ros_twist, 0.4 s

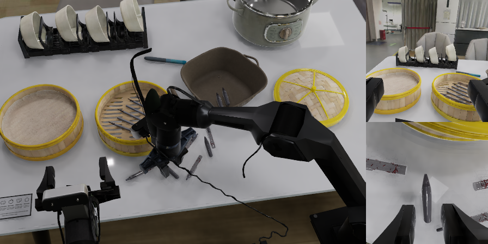R 253 87 32, -1 0 -100, 55 -84 -1, 24. L 182 290 202, 100 0 2, 0 -100 1, 90. Camera -298 165 966, 59 -12 -80, -18 -98 1

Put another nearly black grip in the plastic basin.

right_twist: {linear: {x: -0.002, y: 0.002, z: -0.029}, angular: {x: -0.04, y: 0.04, z: 0.03}}
right_gripper: {position: 0.024}
left_twist: {linear: {x: 0.000, y: 0.000, z: 0.000}, angular: {x: 0.00, y: 0.00, z: 0.00}}
left_gripper: {position: 0.090}
